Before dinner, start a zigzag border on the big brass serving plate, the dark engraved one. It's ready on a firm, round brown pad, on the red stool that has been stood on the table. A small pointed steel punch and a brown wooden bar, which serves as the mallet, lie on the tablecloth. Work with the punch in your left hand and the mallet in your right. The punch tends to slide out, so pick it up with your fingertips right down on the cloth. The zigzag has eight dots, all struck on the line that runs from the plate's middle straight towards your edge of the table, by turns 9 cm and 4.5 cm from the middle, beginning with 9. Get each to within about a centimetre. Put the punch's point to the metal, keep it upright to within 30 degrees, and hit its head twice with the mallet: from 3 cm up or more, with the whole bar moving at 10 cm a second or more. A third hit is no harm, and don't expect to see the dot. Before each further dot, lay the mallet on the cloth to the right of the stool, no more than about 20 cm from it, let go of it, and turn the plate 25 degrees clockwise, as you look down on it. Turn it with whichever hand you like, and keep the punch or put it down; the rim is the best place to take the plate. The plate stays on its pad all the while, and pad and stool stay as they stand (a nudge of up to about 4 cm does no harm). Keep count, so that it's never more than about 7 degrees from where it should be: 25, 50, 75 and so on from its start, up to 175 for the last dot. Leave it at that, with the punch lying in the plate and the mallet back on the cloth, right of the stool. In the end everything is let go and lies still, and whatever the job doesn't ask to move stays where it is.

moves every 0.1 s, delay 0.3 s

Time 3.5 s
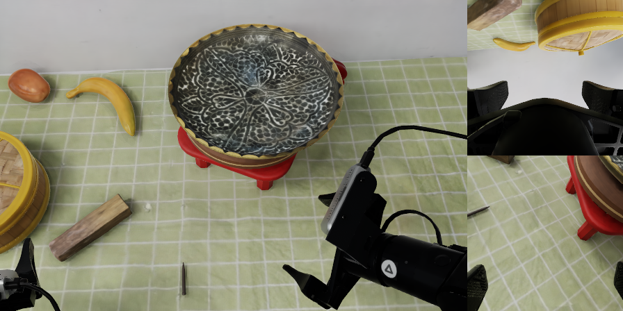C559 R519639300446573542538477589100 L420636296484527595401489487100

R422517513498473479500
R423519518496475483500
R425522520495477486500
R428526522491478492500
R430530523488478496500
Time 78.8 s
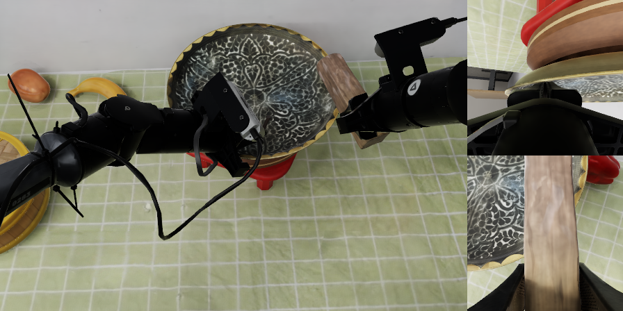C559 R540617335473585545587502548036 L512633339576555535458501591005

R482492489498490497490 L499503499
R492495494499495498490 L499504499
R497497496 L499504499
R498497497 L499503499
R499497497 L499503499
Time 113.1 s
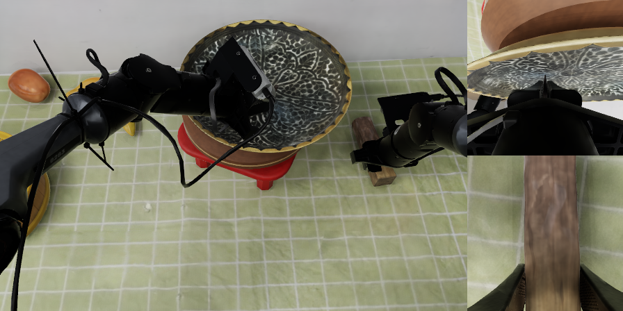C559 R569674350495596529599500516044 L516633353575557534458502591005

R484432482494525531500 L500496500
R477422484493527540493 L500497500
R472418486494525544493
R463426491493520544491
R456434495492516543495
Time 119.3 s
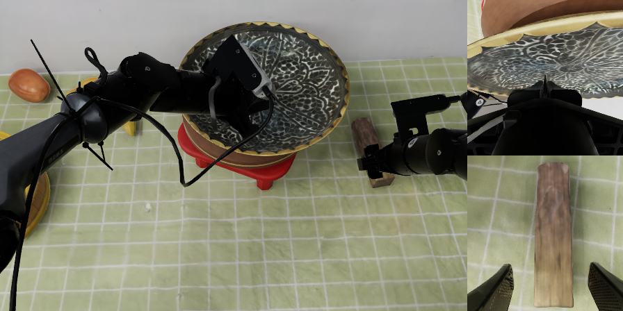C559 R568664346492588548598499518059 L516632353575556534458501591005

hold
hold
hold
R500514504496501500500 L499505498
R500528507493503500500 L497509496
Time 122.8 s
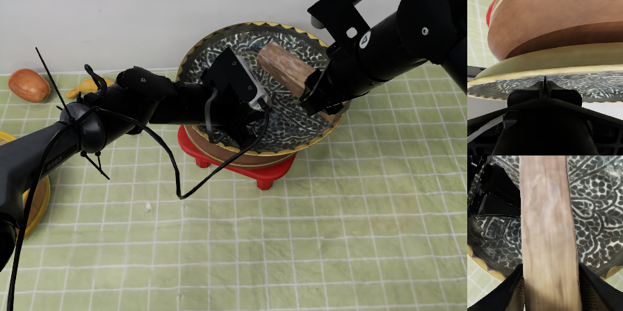C559 R530614342470589535573497568037 L515635351576555534458501591005

R501497499 L499506499
R501498499 L499506500
R500498500 L499506499
L499506499
L499506499
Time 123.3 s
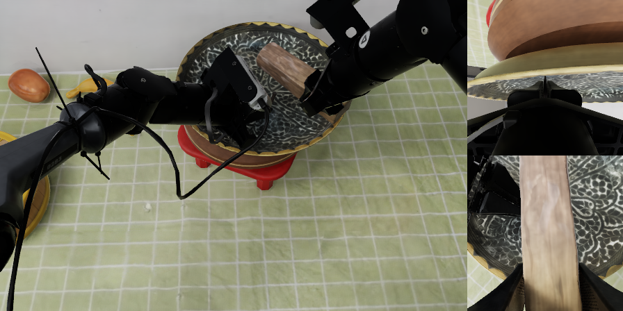C559 R530613341471589535573497569037 L515635351576555534458501591005

L499506499
L499506499
R502533502491500497490 L499506499
R503568504482500494490 L499506500
R503530502493500498490 L499506500
R503479499507500503490 L499506499
R502460500512500505490 L499506499
R501470501509500504490 L499506499
R500525504494500498490 L499506499
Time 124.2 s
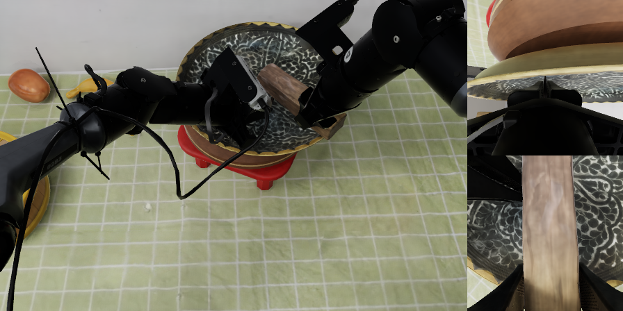C559 R530623341474593527572500569037 L515635351576555535458501591005

R500571505481500494490 L499506499
R501531503492500498490 L499506499
R502476500507500504490 L499506500
R501456499512501506490 L499506499
R500468500509501505490 L499506499
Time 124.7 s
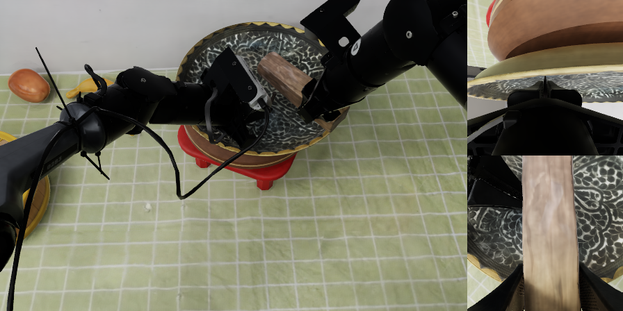C559 R530625342475593526572500569037 L515635351576555535458501591005

R500489501503501503490 L499506499
L499506499
R500502502 L499506499
R500502502 L499506499
R499502501 L499506499
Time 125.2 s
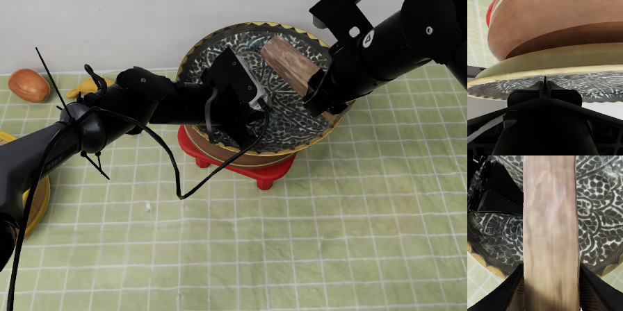C559 R531613341471589536572496569037 L515635351576555535458501591005

R499502501 L499506499
R499502501 L499506499
R500502501 L499506499
R500502501 L499506499
R500502500 L499506499
R500502500 L499506499
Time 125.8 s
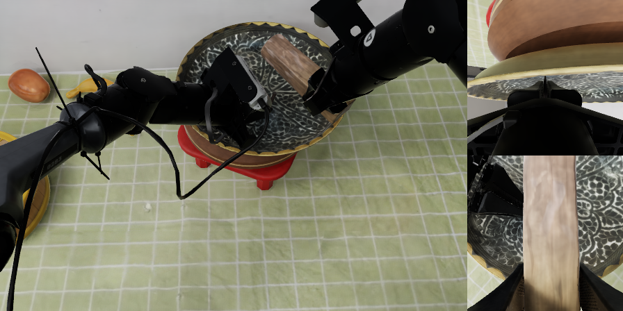C559 R531613341470588536573497569037 L515635351576555535458501591005

R500502500 L499506499
L499506499
L499506499
R515506503502508501490 L499506499
R530510506504517502490 L499506499
R551516511503529506490 L499500499502504505496
R566517514502537510490 L500493499504507509496
R571527514498537511490 L499491501510515518496
R568536512495534511490 L498489503514521525496
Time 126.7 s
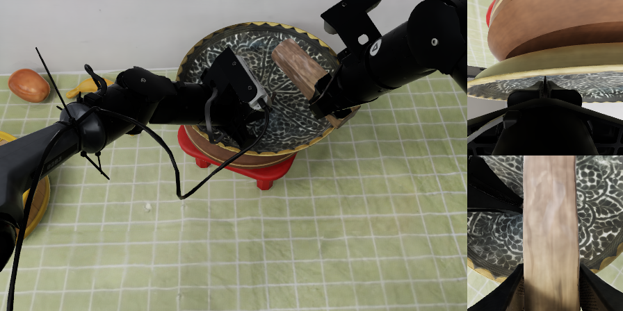C559 R536617342472588539580499561037 L515635351576555535458501591005

R553550508491523506490 L499490502514523530496
R540561506488514501490 L498490501514522533496
R527569504488505496490 L499493499512518532496
R519571503488500493490 L500495498511515530496
R513565502491497491490 L500497500510511526496
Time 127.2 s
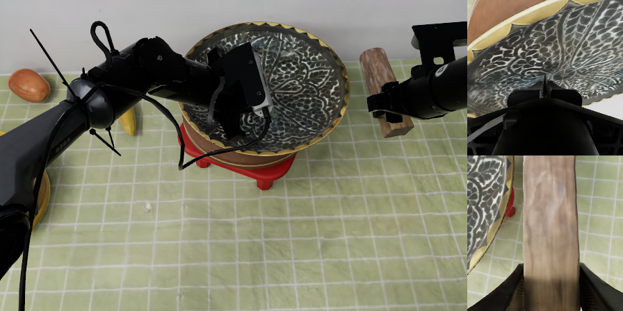C559 R562632348482589543598511518037 L513635354563572528483477596005

R511560502494496491490 L500498501510508523496
R508552502496496492490 L499499501509506519496
R505545502498497493490 L499501501508504516496
R502536501499497495490 L499503501505502511496
R501530501499498496490 L499505501503501507496
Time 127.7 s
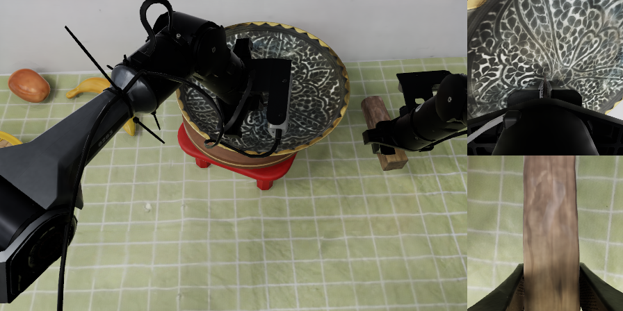C559 R569660348490595529599506514037 L512636354536589530515463592005

R499523500500498497490 L500504499500500503496
R499517500500498498490 L500504498
R499510499500498498518 L500504498498499501514
R499505499500498498518 L500504498499499501512
R499488495499498499521 L500503498498499501520
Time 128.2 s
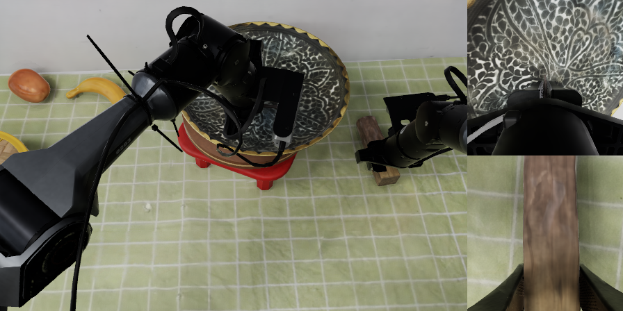C559 R571674349494596528599502515037 L512636355526590535524458588005

R499473491498497499507 L500501497498499500512
R499454487498497499510 L489490494497498499509
R499441487498498499508 L479479491495496498500
R499446488498498499508 L457467485494494496514
R500456489498498498500 L440455484495492494512
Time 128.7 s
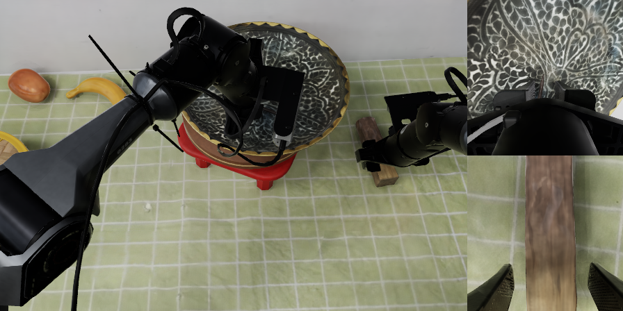C559 R571669349494595530599501515062 L512637356526589537523457587028

R501475491498498498500 L436448485498492492519
R501488493498498498500 L439448486501492491514
R500495494498498498500 L454457488502494492513
R501496496498498498500 L466465490503496494507
R501496496 L483474495503499495500
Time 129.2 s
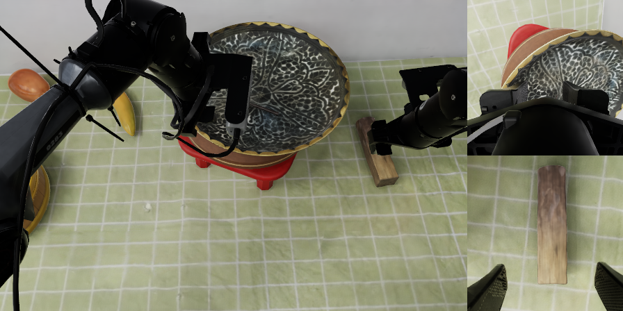C559 R570654346494595529599502516069 L489626349525592529511467594053

R501496496 L494480497504500496500
R500497497 L500484499504501497500
R500497498 L501485500504501497500
L502484501505501497500
L502484501505501497500
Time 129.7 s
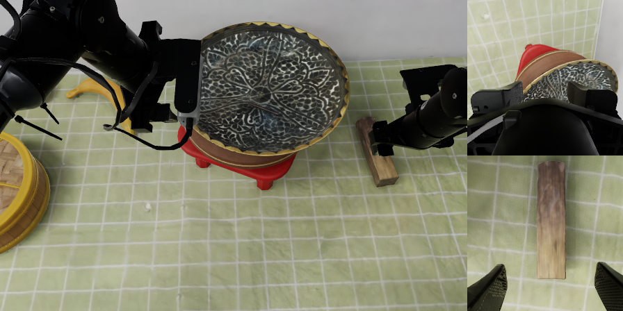C559 R571653345495596528599501517069 L480621346527592529506468595060

L501486501504500498500
L501490502503500498500
L501494503
L501496503
L501497502
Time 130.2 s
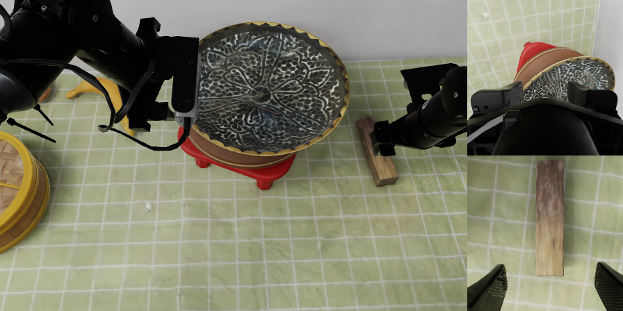C559 R571653345495596528599500517069 L480618345529591531506466594060

L500498501
hold
hold
hold
hold
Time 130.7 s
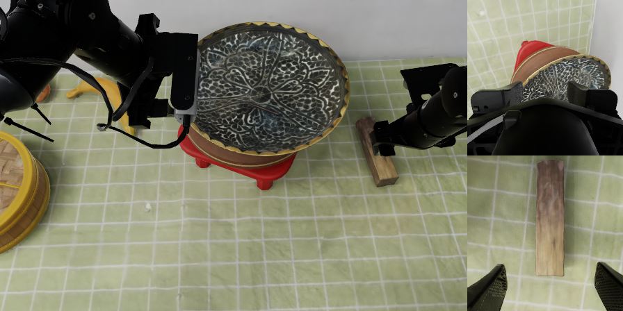C559 R571653345495596528599500517069 L481617346530590532506464593060

hold
hold
hold
hold
hold
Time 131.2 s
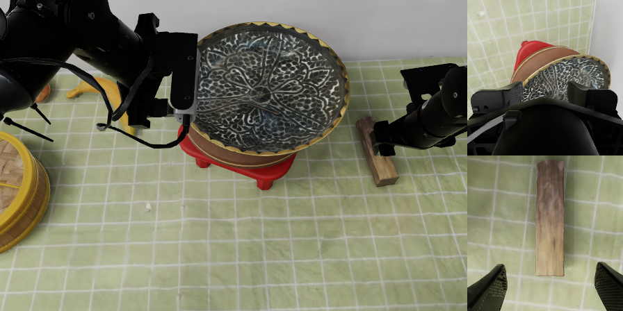C559 R571653345495596528599500517069 L481617346530590533506464593060

hold
hold
hold
hold
hold
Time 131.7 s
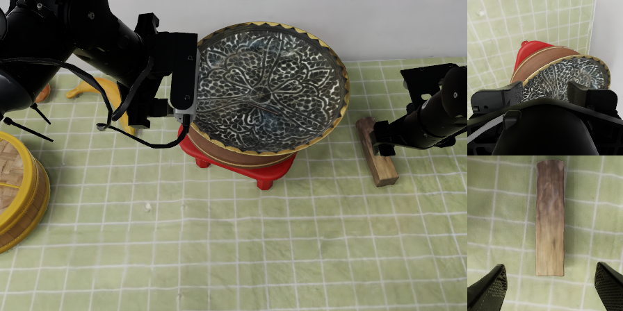C559 R571653345495596528599500517069 L481617346530590533506464593060

done
